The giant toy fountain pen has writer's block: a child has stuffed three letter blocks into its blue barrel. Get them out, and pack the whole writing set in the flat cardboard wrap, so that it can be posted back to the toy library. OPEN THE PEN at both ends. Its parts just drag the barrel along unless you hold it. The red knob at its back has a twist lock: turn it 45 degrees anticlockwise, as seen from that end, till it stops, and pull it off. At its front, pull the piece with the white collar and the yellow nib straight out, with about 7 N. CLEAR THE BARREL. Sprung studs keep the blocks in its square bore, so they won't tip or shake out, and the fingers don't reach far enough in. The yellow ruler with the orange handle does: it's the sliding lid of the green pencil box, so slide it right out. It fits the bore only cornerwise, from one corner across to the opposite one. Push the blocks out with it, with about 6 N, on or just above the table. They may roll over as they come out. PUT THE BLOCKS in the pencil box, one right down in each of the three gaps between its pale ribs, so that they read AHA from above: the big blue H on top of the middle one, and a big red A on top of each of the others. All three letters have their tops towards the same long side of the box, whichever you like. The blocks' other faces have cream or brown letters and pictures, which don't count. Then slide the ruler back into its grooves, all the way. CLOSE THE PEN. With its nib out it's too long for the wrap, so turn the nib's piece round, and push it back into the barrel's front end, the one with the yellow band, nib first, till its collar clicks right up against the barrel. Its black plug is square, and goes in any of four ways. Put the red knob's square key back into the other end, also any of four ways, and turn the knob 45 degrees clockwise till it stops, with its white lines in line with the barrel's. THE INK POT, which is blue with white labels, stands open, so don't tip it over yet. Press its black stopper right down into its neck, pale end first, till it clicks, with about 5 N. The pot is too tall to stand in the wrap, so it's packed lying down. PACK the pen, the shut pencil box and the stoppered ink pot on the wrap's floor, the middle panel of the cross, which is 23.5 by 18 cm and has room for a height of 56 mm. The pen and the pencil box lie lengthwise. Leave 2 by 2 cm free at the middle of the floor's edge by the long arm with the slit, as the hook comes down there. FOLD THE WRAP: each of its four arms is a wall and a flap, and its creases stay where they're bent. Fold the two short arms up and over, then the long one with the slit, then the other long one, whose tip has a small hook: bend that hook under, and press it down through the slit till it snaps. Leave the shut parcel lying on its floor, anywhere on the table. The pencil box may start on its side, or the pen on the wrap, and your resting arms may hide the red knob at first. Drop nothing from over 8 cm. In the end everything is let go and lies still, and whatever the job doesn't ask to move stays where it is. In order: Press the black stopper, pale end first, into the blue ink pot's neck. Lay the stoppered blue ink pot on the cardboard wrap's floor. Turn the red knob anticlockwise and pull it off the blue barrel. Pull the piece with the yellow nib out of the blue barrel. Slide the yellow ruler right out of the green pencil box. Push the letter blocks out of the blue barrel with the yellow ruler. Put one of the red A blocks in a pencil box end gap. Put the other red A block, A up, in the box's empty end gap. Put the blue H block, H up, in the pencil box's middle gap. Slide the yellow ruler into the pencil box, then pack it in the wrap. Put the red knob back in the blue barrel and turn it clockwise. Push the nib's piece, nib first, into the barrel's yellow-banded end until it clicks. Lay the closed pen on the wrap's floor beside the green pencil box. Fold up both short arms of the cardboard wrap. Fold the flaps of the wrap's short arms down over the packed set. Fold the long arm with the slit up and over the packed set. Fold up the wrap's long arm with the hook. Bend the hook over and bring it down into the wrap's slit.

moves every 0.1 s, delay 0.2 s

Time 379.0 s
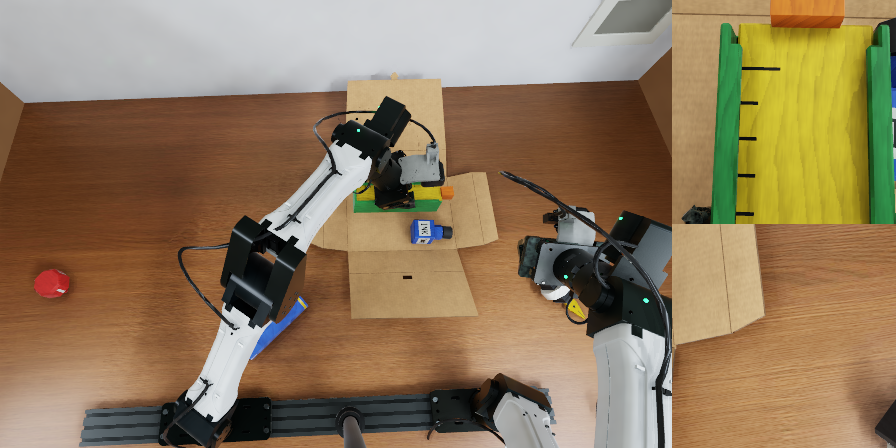C568 R587660301507581559599499489078 L537680335555584500503498400047

R501502499
R501502499
R500502499
R500502499
R500502499
R500502499
R500502499
R500502499
hold
L500508500
L500514500
L500525498
